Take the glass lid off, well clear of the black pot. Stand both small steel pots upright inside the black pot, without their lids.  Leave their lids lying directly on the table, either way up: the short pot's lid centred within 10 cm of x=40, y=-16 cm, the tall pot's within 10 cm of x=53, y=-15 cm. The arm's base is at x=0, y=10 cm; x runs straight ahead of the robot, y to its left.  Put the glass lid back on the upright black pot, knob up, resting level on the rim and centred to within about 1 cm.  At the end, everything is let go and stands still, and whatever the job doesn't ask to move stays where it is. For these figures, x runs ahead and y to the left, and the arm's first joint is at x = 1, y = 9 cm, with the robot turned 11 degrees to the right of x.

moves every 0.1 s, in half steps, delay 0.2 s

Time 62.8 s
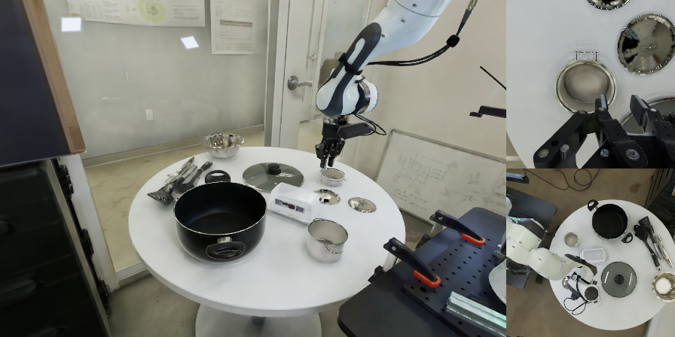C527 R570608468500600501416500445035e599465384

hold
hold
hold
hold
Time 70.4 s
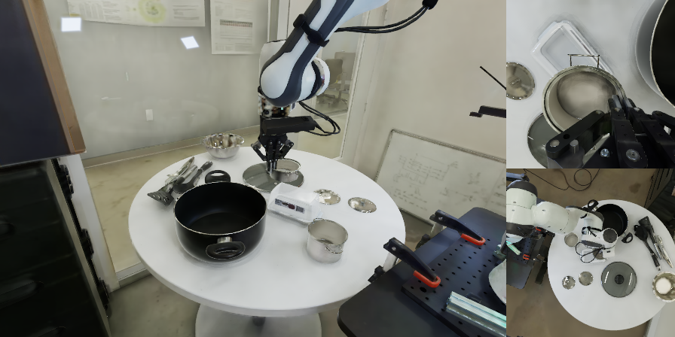C527 R514591422501600500404501471004e579451359

R436460430501512502496
R435460433500512503496
R432462435500512503496
R431466434500512503496
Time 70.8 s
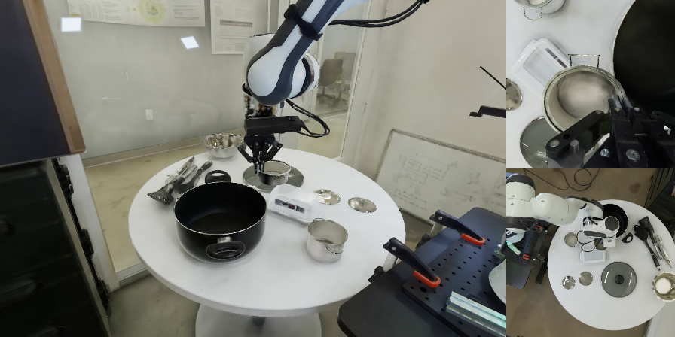C527 R503587410501600500403501477004e576450354

R429468435500512503496
R448474451500510503496
R452480456498510501496
R458488461498508501496
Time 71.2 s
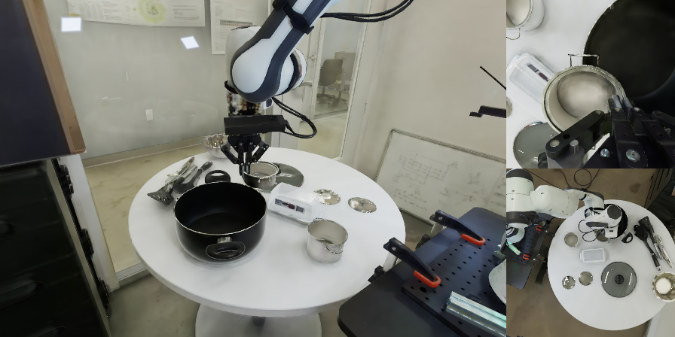C527 R495585403501600500402501481004e574450351

R457490464498508501496
R459498466500508503496
R461504469500506503496
R467506474
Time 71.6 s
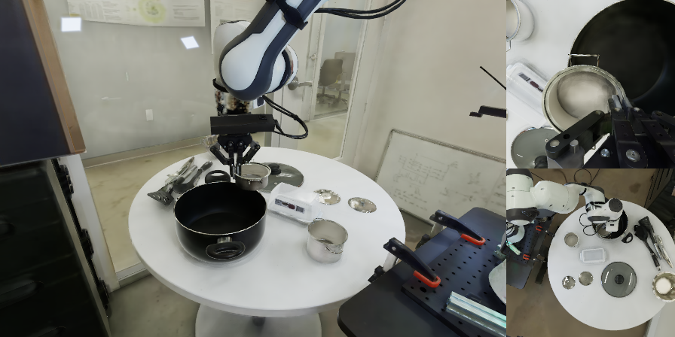C527 R489583398501600500401501484004e573450349

R471506479500504503496
R474504484
R476506487
R479508488500504503496
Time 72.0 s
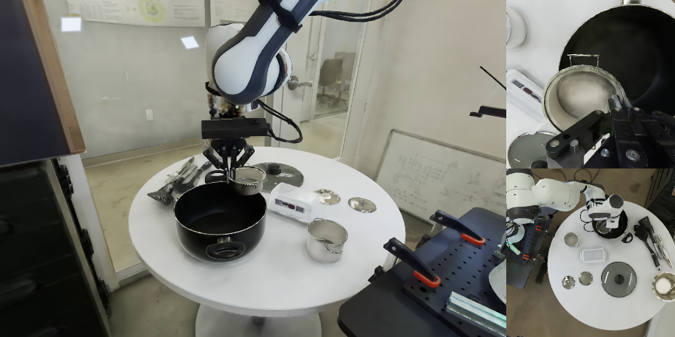C527 R486585394501600500401501485004e571451348

R479512488
R480510489
R481504491
R483500493
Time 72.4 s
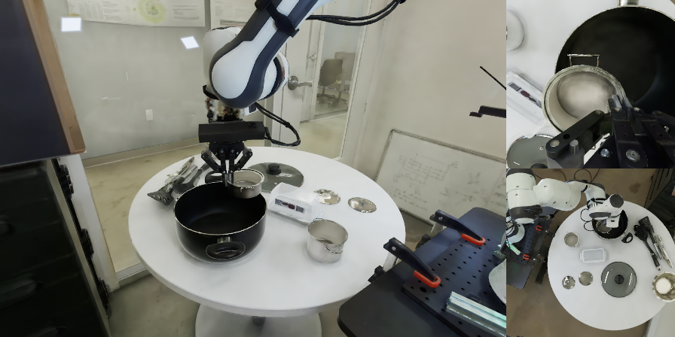C527 R486586394502600500401502486004e569452348

R483496493
R483494493
R483494493
R485496493
R489498495
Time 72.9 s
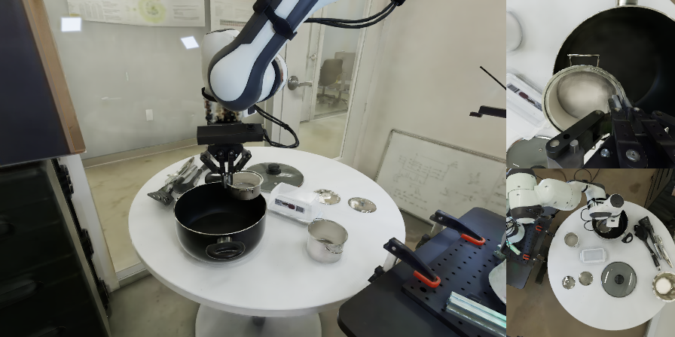C527 R485587393502600500401502486004e569453348

R494500499
hold
hold
hold
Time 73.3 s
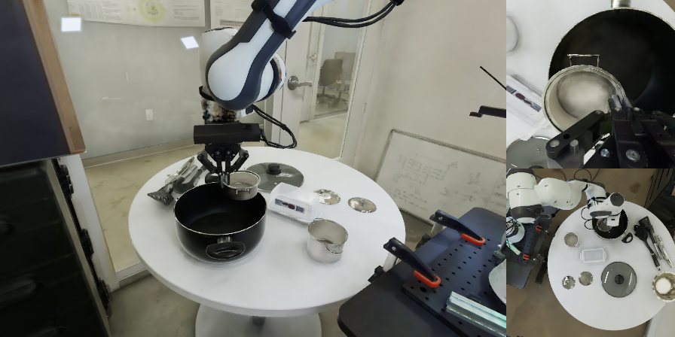C527 R483586393500600500401500487004e569453348

hold
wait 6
R503522500
R503546500
R503572500
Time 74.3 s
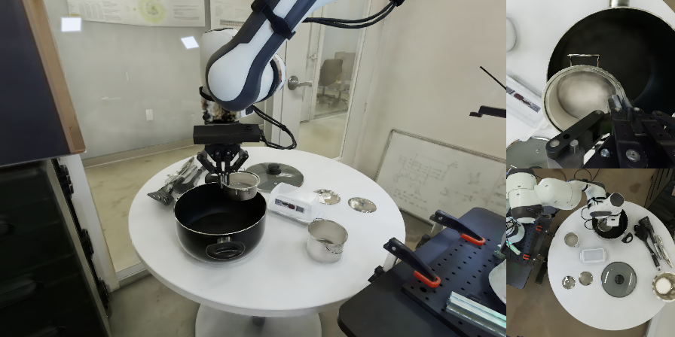C527 R483587393500600500401500487004e568454349

R500590500
R500598503
R498598504
R493590507
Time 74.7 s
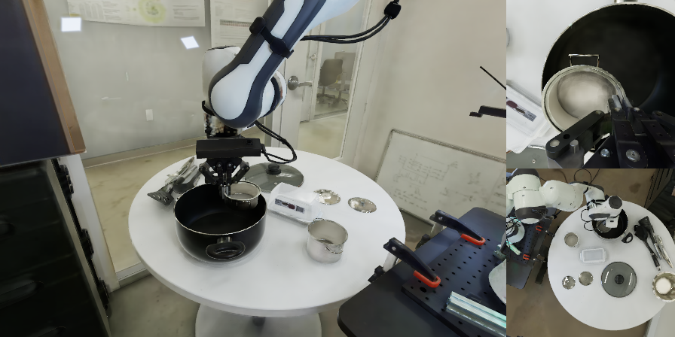C527 R484596392500600499401500487004e565457350

R490578510
R485554510
R485544510
R485536510
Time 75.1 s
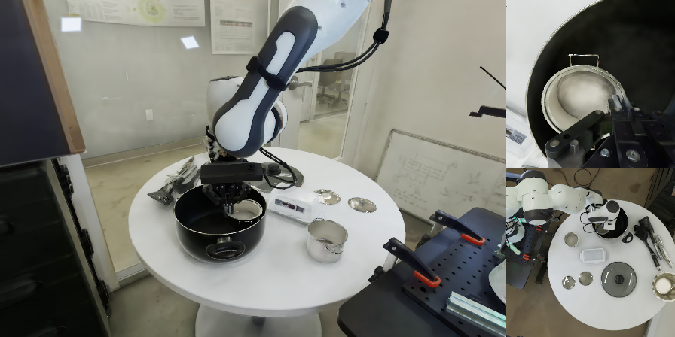C527 R485611391500600499401500488004e560465353

R485534510
R488524511
R488522511
R490520510
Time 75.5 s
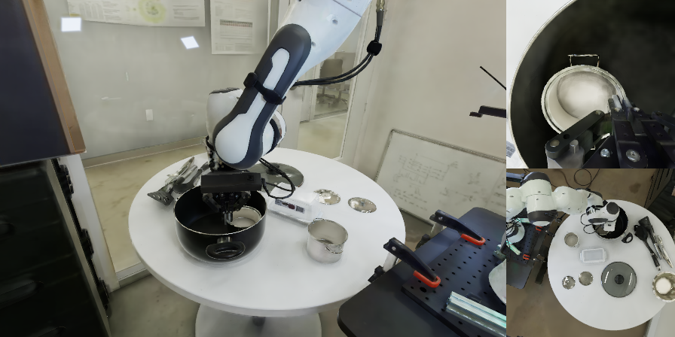C527 R485615391500600499401499488004e559468354

R489522508
R489520508
R490522507
R490522507
